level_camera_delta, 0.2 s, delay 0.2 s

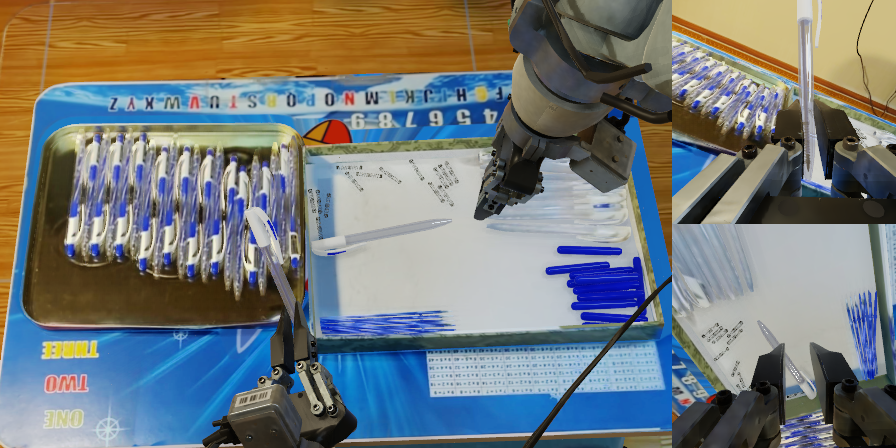R 129 812 506, -21 98 4, -25 -1 -97, 18. L -36 818 403, -5 7 100, 91 -40 8, 9. Camera 916, 0 86 51, 100 0 0

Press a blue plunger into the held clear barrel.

R543523506498487481501 L500500500500500500491
